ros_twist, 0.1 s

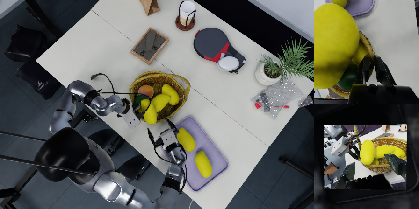R 279 -103 137, 32 92 -21, 94 -33 -1, 81. L 261 2 74, 22 -39 -89, -91 24 -33, 11. Camera 146 -216 1075, 20 18 -96, 65 -76 0

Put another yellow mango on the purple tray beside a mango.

right_twist: {linear: {x: 0.033, y: 0.092, z: -0.030}, angular: {x: 0.00, y: 0.00, z: 0.00}}
right_gripper: {position: 0.081}
left_twist: {linear: {x: 0.000, y: 0.000, z: 0.000}, angular: {x: 0.00, y: 0.00, z: 0.00}}
left_gripper: {position: 0.000}
